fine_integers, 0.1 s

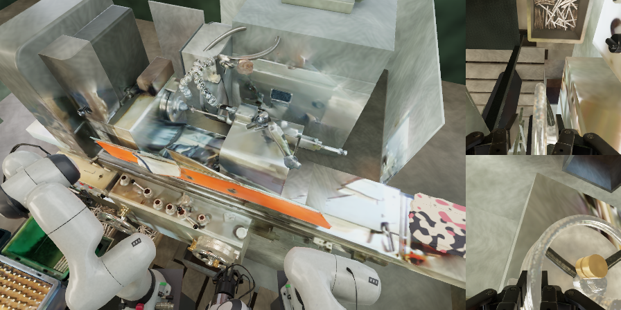R 114 -10 -106, 83 -10 -55, 0 98 -18, 20. L 352 684 -50, -14 -49 -86, 95 -30 2, 48. Camera -146 -50 1169, 57 2 -82, 2 -100 -2
11364,-1035,-10644,-1055,21545,-1940,1956,35219,68401,-4958,22240,16215,-5881,4808

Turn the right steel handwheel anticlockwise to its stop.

11568,-656,-8460,-2066,21071,-3235,974,35205,68390,-4929,22239,16217,-5882,4814
